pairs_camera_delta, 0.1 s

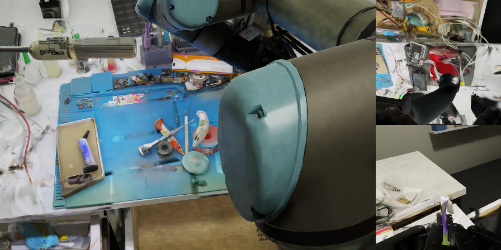R 207 -77 910, 86 44 25, -30 84 -45, 8. L -552 20 546, -2 14 99, -99 13 -4, 87. Camera 845, -4 -59 -80

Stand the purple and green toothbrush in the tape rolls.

R: position x=+0 y=+2 z=+3 grip=+14
